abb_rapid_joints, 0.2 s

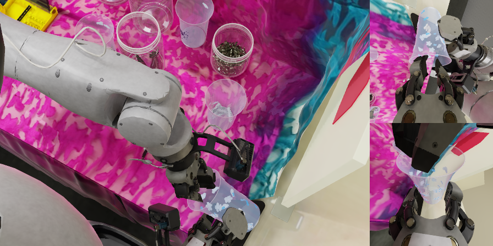R joints -123 -60 57 -110 -141 49 26, 264 -206 113, 99 -11 -12, 3 -61 79, 69. L joints 17 -81 1 -92 8 6 -60, 263 -141 148, -17 -44 -88, -92 -25 30, 16. Camera 136 -182 946, 28 15 -95, 48 -88 0
T_ROB_R: MoveAbsJ [-123.4,-60.4,57.4,-110.1,-141.2,48.9,25.7], vmax, fine, tool0;
T_ROB_R: g_MoveTo 68.6;
T_ROB_L: MoveAbsJ [16.8,-80.8,0.6,-91.8,8.0,5.9,-59.5], vmax, fine, tool0;
T_ROB_L: g_MoveTo 16.0;

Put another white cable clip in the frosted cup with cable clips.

T_ROB_R: g_MoveTo 28.1;
T_ROB_L: MoveAbsJ [15.4,-77.5,-0.5,-96.2,6.9,6.5,-61.1], vmax, fine, tool0;
T_ROB_L: g_MoveTo 16.1;
